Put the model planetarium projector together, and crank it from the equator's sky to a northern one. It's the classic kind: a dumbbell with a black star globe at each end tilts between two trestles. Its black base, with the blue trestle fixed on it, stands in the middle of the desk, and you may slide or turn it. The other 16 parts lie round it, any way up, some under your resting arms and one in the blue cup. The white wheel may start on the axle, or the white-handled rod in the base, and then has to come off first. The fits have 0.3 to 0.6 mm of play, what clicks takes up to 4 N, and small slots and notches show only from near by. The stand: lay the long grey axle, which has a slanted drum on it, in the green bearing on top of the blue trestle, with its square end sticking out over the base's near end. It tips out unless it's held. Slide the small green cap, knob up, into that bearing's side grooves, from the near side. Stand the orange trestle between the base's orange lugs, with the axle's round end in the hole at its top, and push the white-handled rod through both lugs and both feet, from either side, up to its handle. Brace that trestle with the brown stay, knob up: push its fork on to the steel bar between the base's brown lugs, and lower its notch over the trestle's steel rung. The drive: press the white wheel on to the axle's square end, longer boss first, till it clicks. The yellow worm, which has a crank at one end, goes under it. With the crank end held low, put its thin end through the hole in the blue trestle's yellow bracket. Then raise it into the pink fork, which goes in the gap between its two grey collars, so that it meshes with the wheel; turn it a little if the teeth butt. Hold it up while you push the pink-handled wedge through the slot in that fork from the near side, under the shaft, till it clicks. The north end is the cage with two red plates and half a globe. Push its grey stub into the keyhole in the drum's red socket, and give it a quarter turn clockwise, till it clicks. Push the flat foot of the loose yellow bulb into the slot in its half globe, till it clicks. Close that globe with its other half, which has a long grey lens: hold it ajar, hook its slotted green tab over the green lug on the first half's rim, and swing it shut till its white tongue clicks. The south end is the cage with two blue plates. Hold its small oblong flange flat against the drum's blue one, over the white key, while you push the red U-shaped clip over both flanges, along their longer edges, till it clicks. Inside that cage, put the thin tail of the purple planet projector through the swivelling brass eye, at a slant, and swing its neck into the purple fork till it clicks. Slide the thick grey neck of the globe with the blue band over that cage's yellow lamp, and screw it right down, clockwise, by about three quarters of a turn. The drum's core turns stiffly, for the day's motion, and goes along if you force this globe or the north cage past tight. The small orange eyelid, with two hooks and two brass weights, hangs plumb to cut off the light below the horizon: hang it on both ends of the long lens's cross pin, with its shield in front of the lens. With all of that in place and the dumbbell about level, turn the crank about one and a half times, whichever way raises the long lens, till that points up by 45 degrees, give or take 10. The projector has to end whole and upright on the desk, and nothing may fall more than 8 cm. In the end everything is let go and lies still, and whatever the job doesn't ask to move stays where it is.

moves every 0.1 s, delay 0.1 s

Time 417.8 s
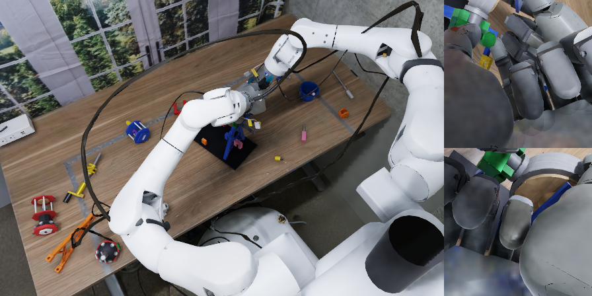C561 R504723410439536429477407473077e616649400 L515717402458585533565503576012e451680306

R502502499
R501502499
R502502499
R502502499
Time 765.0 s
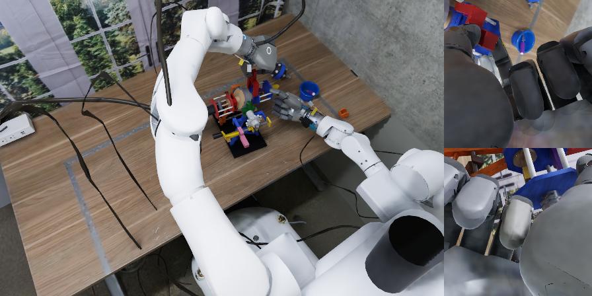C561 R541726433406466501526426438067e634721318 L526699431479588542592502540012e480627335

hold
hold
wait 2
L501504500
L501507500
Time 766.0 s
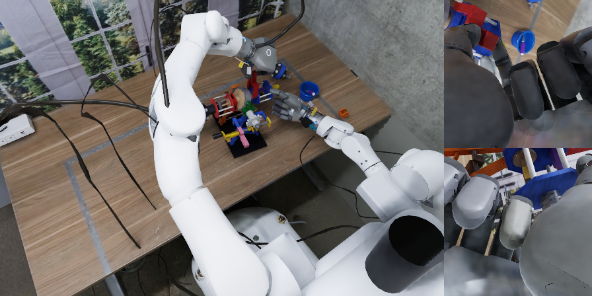C561 R541726433406466501526426438067e634721318 L527701431480588543592501540012e479628335

L500512498
L499513498
L499513498
L498515498
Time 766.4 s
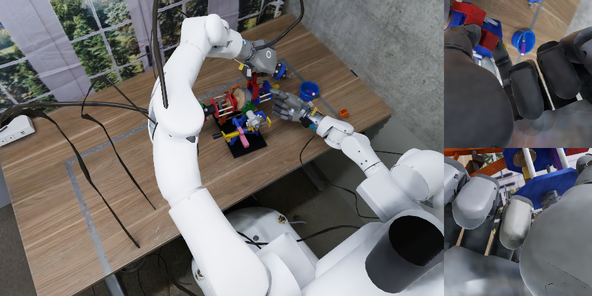C561 R541726433406466501526426438067e634721318 L527703431481588543592501540012e478629335

L500500500500500500491
R499498499 L500500500
R499498499
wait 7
L499501499
L499501499
L499502498501500501491
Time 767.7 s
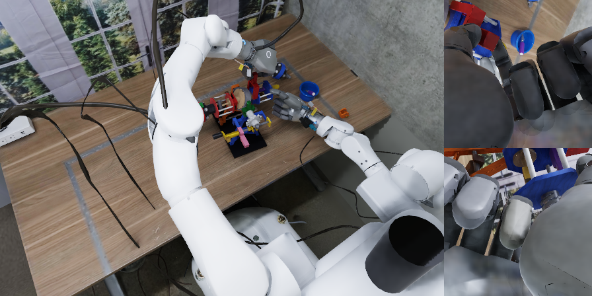C561 R541726433406466501526426439067e634721318 L527703431481588543592500540012e478629334

L498502498
L498502497
L498502497501501501491
L497502497
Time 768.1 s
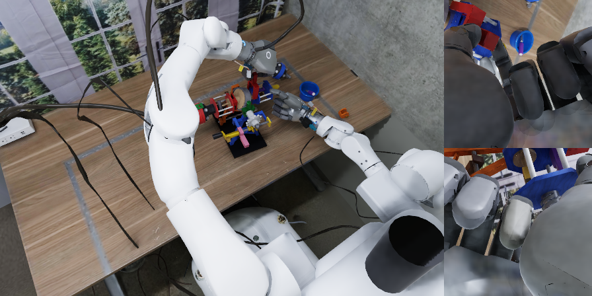C561 R541726433406466501526426439067e634721318 L527703431481587545592499540012e476629334

L497502497
L497502496
L497502496500500502491
L497504497
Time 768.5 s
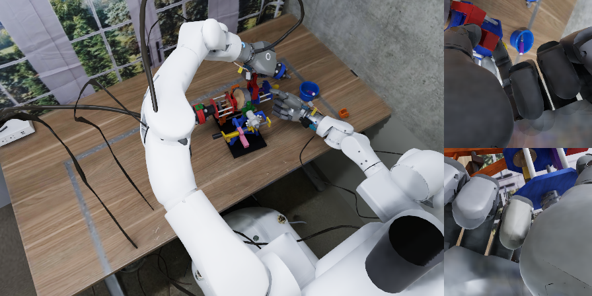C561 R540726433406466501526426439067e634721318 L527703430481587546592500540012e474629333

L498506498
L498509499
L497511498
L497512498
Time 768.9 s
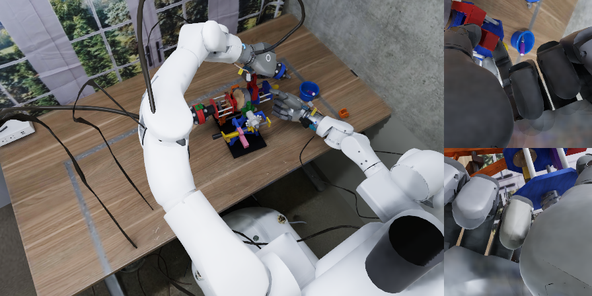C561 R540726433406466501526426439067e634721318 L527703430481587546592499540012e473629332

L497514498
L497516498
L497518497
L500500500500500500491
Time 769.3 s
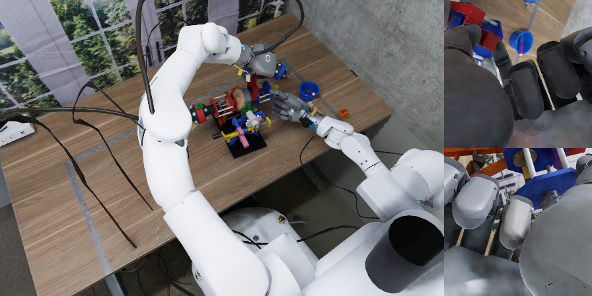C561 R541726433406466501526425439067e634721318 L527704430482586547592498540012e473630332

L500500500
hold
hold
hold
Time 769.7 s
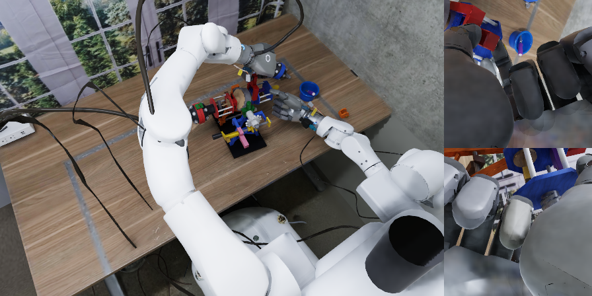C561 R541727433406466501526425439067e634721318 L527704431482587547592498540012e473630332

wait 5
L499502499
L499502498
L499503498
L499505498
L499505498
L499504498
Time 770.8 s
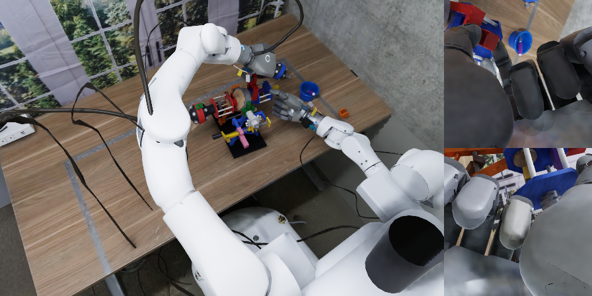C561 R541726433406466501526425439067e634721318 L527704430482586547592498540012e472630332

L499504498
L499504498
L499504498
L499504498
L499504498
L499504498
L499505498
L499506498
L499507498
L499509498
L499511498
L499512497
L499512497
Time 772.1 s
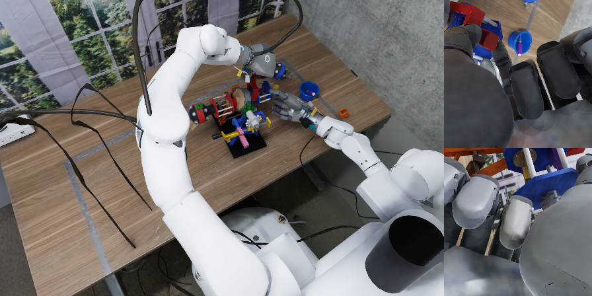C561 R541726433406466501526425439067e634721318 L527704431482586547592497540012e472630332

L499512497
L498511497
L498511497
L499511497
L499511497
L498511497
L498511497
L499509497
L499506497
L499503498
L499501498
R500499501501501501514 L499501498
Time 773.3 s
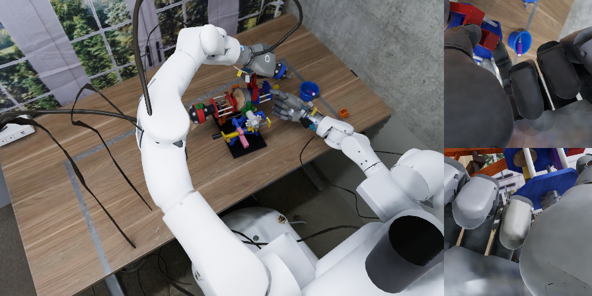C561 R541726433406466501526426439067e634721318 L527704431482586547592497540012e472630332

R500500501501501501510 L499502498
R500500501500500500508 L500502499
L500502499
L499502498
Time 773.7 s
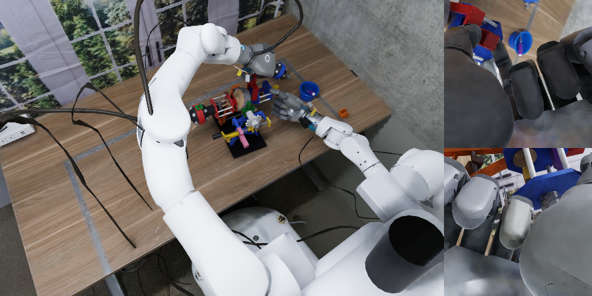C561 R540726433406465501526426438072e633722318 L527704431482586547592498540012e472630332

R502501500 L499502499
R502501500 L499502499
L499502499
L499502499
R502501500 L499502499
L499502499
L499502499
L499502499
L499502499
L499502499
L499502499
R500501501500500500511 L499502499
R499501501500500500511 L499502499
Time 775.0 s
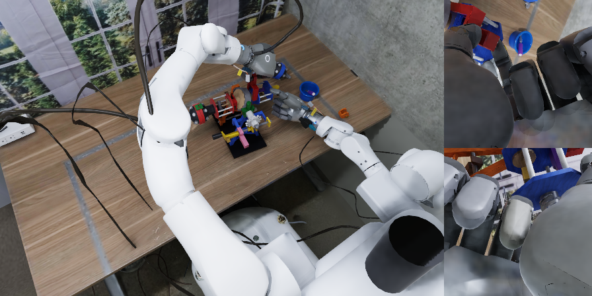C561 R540726433406465501527426438075e633721318 L527704430482586547592498540012e472630332

R499502501500500500505 L499502499
R500504501 L499502499
R500505501
R500505502
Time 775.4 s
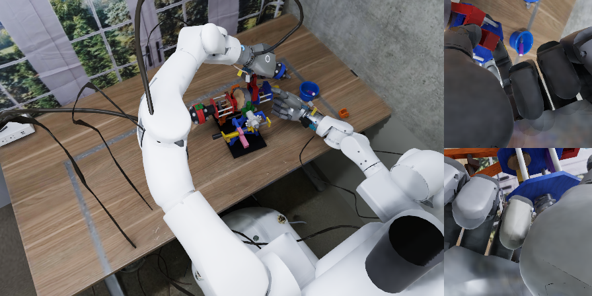C561 R540725432407464500528427438082e633721318 L527704430482586547592498540011e473630332

R500505502
R500504501
R500504501
R500505501
R500505501
R500505501
R500505501
R500505501
R500504501
R499502500
hold
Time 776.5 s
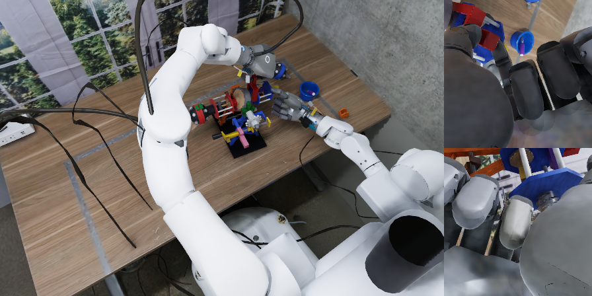C561 R540726433406465500527427438082e633722318 L527705430481586547592498540011e472630332

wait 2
L500502500
L500504500
L500506500
L500507500
L500507500
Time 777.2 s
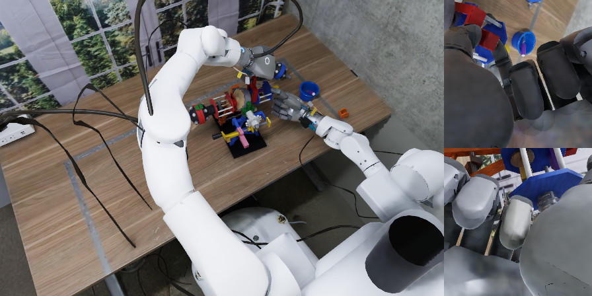C561 R540726433406465500527426438082e633722318 L527706430481587546592499540011e472631332

L500506500
L500506500
L501506500
L501507500
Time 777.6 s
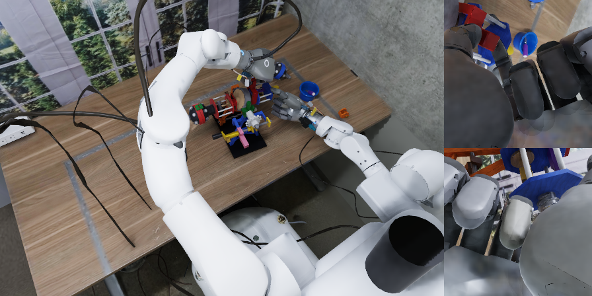C561 R540726433406465500527426438082e633722318 L527709430481587546592499540011e472632332

L501507500
L500504501
hold
hold
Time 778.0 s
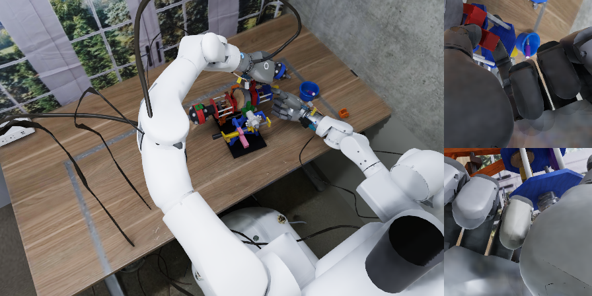C561 R540726433406465500527426438082e633722318 L527711430481587546592499540011e472633332

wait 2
L501500501
L501501501
L501502501
L501502501
L501502500
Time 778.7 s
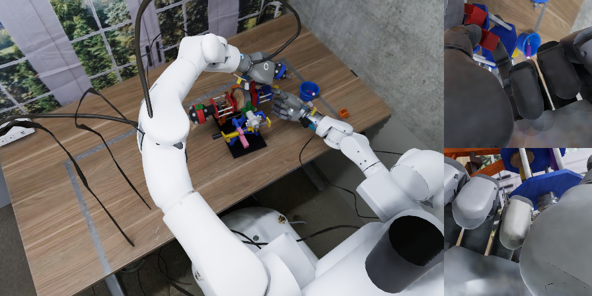C561 R540726433406465500527426438082e633722318 L527712430481587546592499540011e472633332

L501503500
L500500500
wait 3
L500501500
L500502500
L500504500
L500505499
L500504499
L500504499
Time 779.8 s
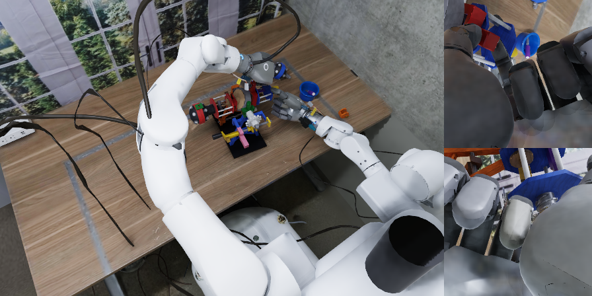C561 R540726433406465500527426438082e633722318 L527712430482586547592498540011e471634332

L500504499
L500504499
L500504499
L500504499
L500504499
L500504499
R500500500500500500505 L500502500500500500521
R500500500500500500505 L500500500500500500521
L500500500500500500514
L502497501
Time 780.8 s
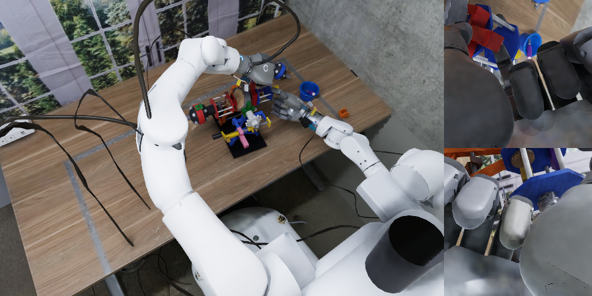C561 R540726433406465500527426438086e633722318 L526713429481587546592499540027e471634332

L502497501
L501496502
L501496502
L501496502
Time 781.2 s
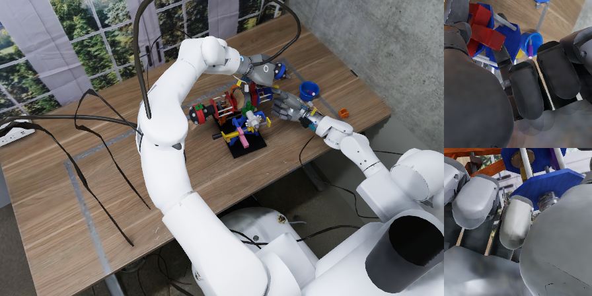C561 R540726433406465500527426438086e633722318 L526713429481587546592499540027e471634332

L501496502
L502496503
L502496503
L501497502
L501497502
L501497502
L502497502
L502497502
L501497502
L501497502
L501497502
L501497502
L501497502
L502497501
L502498501
hold
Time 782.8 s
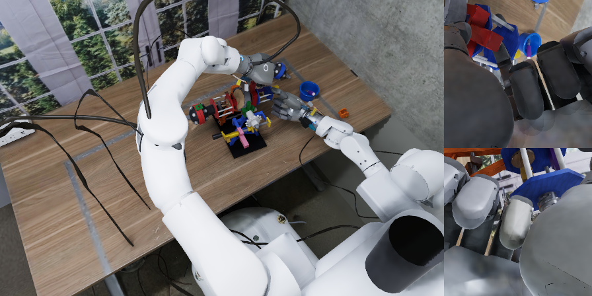C561 R540726433406465500527426438086e633721319 L527712429482586547592498540027e471634332

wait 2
R506501504 L502496498
R512502508 L504494495
R523503514501499498500 L506490491
R529504518503498496500 L508487488
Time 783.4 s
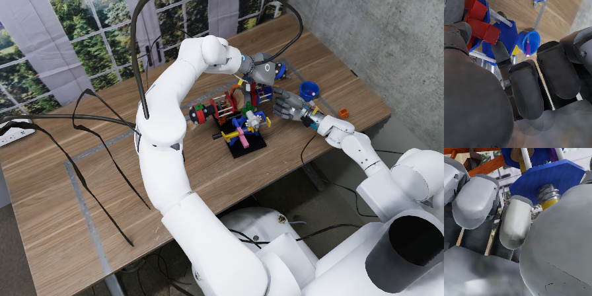C561 R543726434406465499528427438086e635721320 L528711428481587547592498540027e469633331

R529505517507496491500 L504481486501497501500
R524505513510493488500 L499476485502494503500
R521504511512492487500 L491478488503492504500
R519505510512492486500 L488481491503491504500
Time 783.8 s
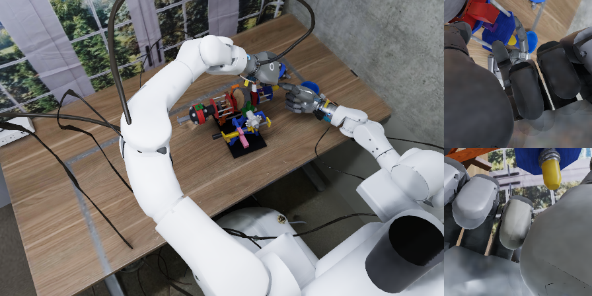C561 R553728439403481486523431432086e642716329 L527703423475585546588500548027e463628325

R518505508511492486500 L486485493503491503500
R518504508511491487500 L488486495503492503500
R518504509512491487500 L491490496502494502500
R518505510512492487500 L494492496501496502500
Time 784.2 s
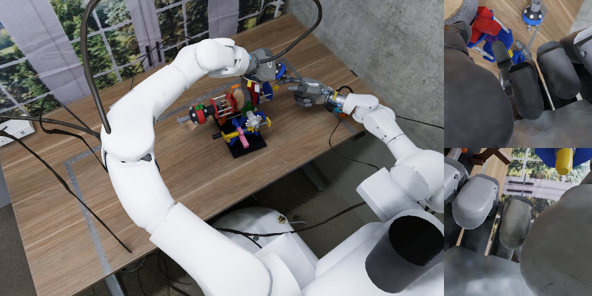C561 R559730441404501473520437425086e648711337 L523698421466582546582502557027e458624321

R518504508511492487491 L497496498
R517505508511491487491 L499498499e497503499
R517505508512491487489 Le497505499
R517505508512492487493
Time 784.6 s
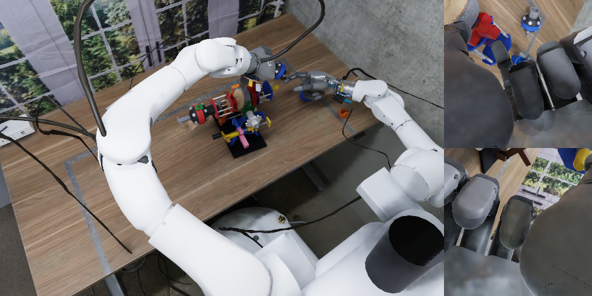C561 R566732444410524463519447418077e652704345 L521696421464581546580502559027e457624319

R517505507511491487490
R516505507511491486493
R516505507511491486491
R516505506511491487493
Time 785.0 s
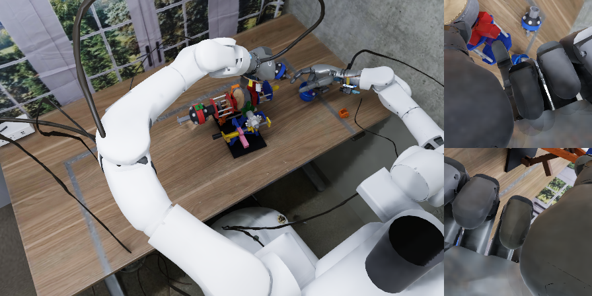C561 R572734447422547458521457412062e654698352 L521697421464581545580502559027e457624319

R517505507511491487490
R516505507511491487492
R516505507511491487490
R516505506511491487493
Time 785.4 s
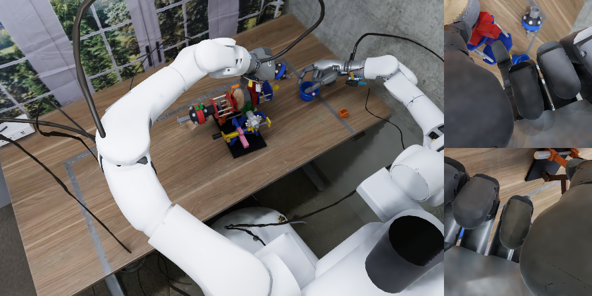C561 R579737449441569459526468409044e655691359 L521697420464581545580502559027e457624319

R517505506511491486495
R516505506511491486500
R516505506511491487500e499492508
R516505506511491487500e499493506
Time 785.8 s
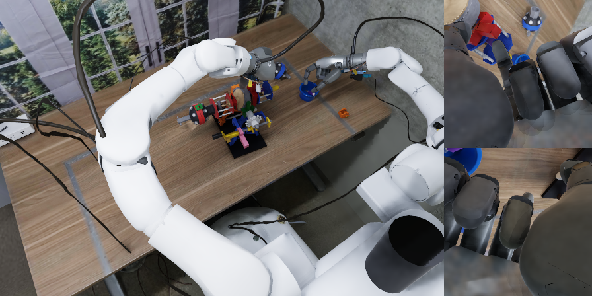C561 R585739451459584464532476408038e655687362 L521697420464581545580502559027e457624319

R516503507511491487500
R516502507512491487500
R516504506512491487500
R516506505511490487500
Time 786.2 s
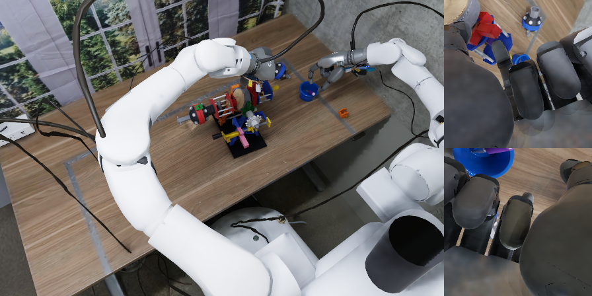C561 R592741454483596476540485410038e656682365 L521697420464581545580502559027e457624319

R515505505510491487500
R514504504509493489500
R509502502507494492500e500502499
R508502502505495493500e499505499
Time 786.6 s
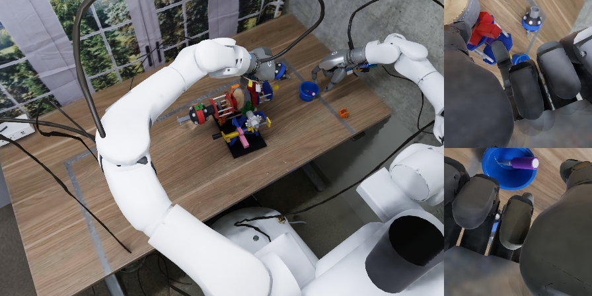C561 R597743456499599487547489413038e657679365 L521697420464581545580502559027e457624319

R506500503505496495500
R506499503505496495500
R506501501504496495500
R506501501504496495500
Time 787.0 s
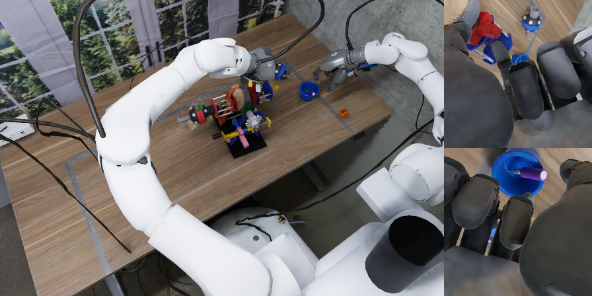C561 R600744457508599494552490415038e657680365 L521697420464581545580502559027e457624319

R507501502505496495500e500504498
R504500501503497497500e499505498
hold
R500497501
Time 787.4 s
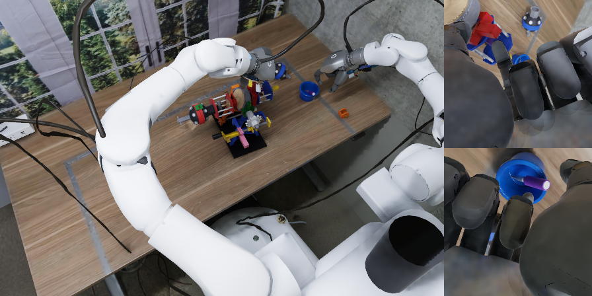C561 R601744457513599498555492417038e657681364 L521697420464581545580502559027e457624319

hold
hold
R500502500503497500500
R498503499506494501500
R496507496508491502500
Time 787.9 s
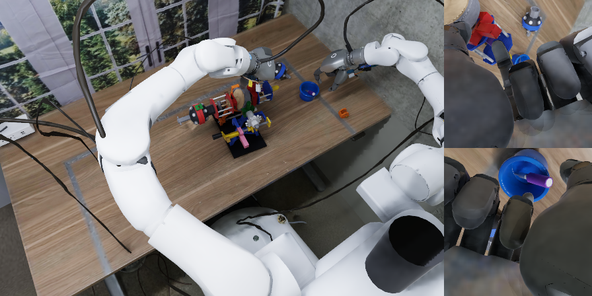C561 R601744457512599503558496419038e657682363 L521697420464581545580502559027e457624319

R495509495511488503500
R495509495512487503500
R495509495511487503500
R495508495511487503500
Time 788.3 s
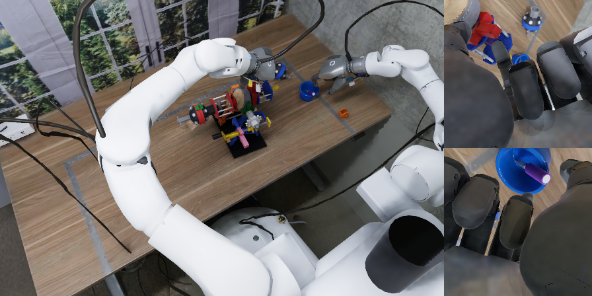C561 R599747456507598520570509429038e658684360 L521697420464581545580502559027e457624319

R496509495512487503500
R496510495512487503500
R494509495511487503500
R494509495511487503500
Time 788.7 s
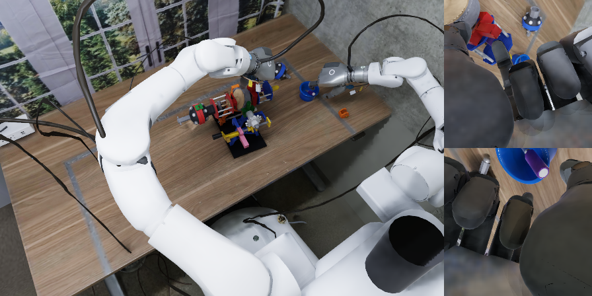C561 R596751455495592539583526450038e659687357 L521697420464581545580502559027e457624319

R494511495511487503500
R495512495511487502500
R496512495512487502500
R498513501509489502500
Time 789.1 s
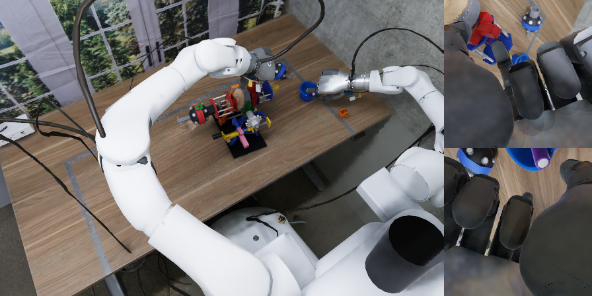C561 R593753454484584552588536469038e659687357 L521697420464581545580502559027e457624319

R499515505505493501500
R500509507503497500500
R500506506
R501504507
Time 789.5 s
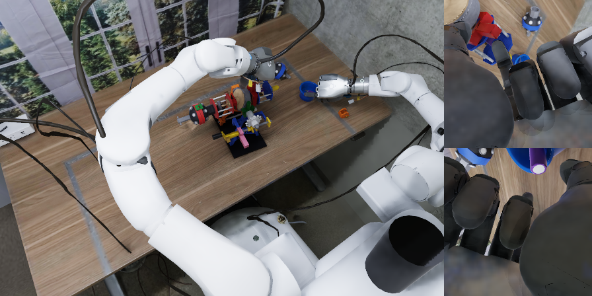C561 R592758455477580556590539480038e657688359 L521697420464581545580502559027e457624319

R501504508
R501503508
R501504508
R501504508
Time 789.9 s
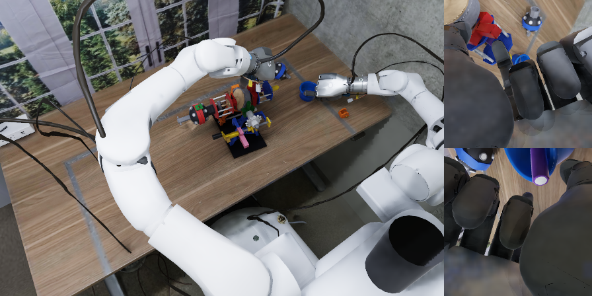C561 R592759458477580556590539480038e655688362 L521697420464581545580502559027e457624319

R501503506
R501501502500500500463
R500501500500500500463
R501501500500500500493
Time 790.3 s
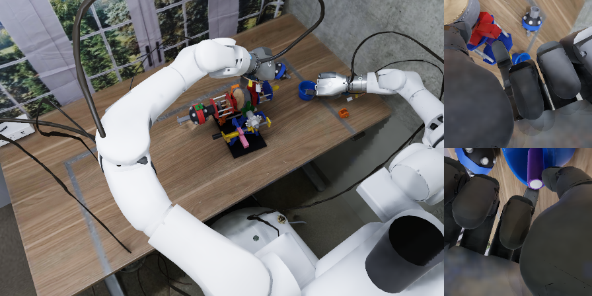C561 R593760460477580556590539480005e653688363 L521697420464581545580502559027e457624319

hold
hold
hold
hold
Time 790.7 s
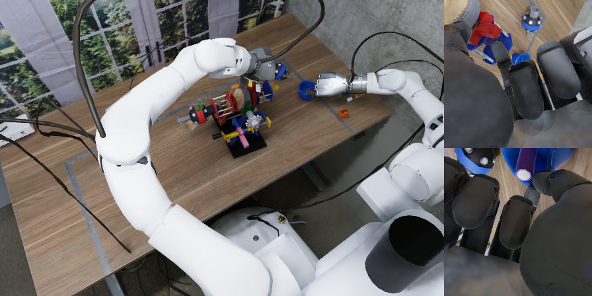C561 R593760460477580556590539480000e654688363 L521697420464581545580502559028e457624319

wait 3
R501496498501500500514
R502491496501500500512
R502489495500500500525
R502488494500500500519
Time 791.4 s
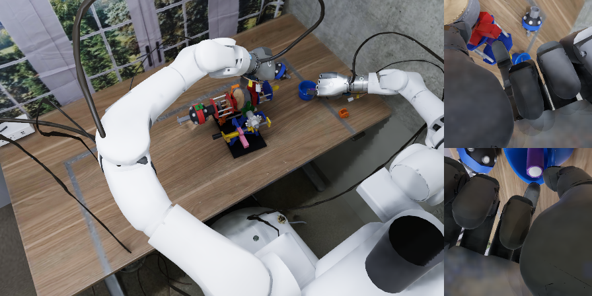C561 R593758459477579556590539481014e655688362 L521697420464581545580502559028e457624319

R501493495500500500515
R501498498500499500508
hold
hold
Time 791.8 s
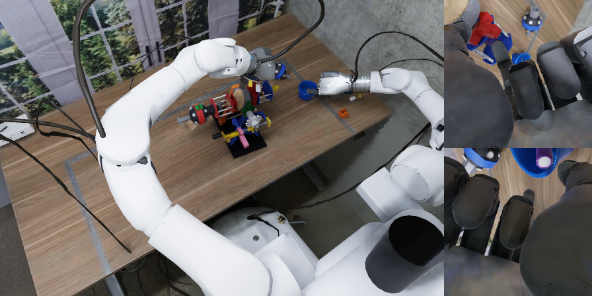C561 R594756458477579557590540481033e656686361 L521697420464581545580502559028e457624319

hold
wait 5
R501500501502495495496
R502501503505491491500
R501500505506489490500
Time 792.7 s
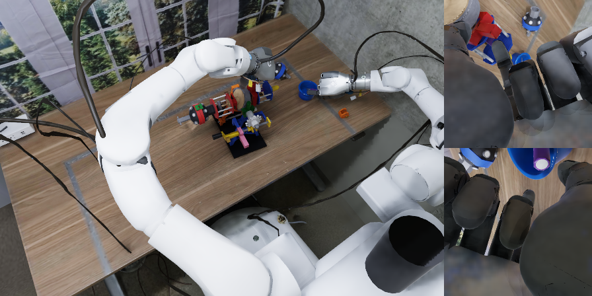C561 R594756458479579557593534488032e656684363 L521697420464581545580502559028e457624319

R501502504506488490500
R501502505506488490500
R501502505506488490500
R500501505506488491500
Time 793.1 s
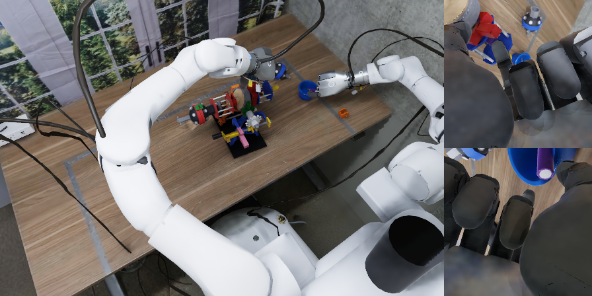C561 R595757459480578560598521505032e654680368 L521697420464581545580502559028e457624319

R500501505506488491500
R499502505504493494500
R497503505
R497505504
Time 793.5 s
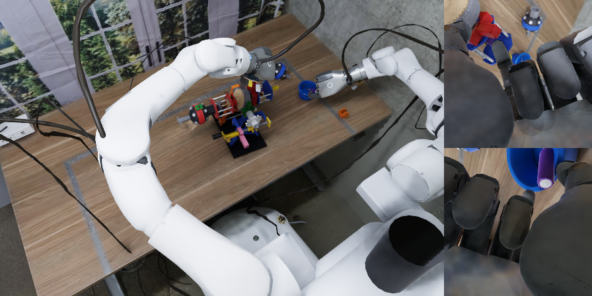C561 R596757461480576562598510518032e652678372 L521697420464581545580502559028e457624319

R497506503
R497505504
R497504505
R497502503
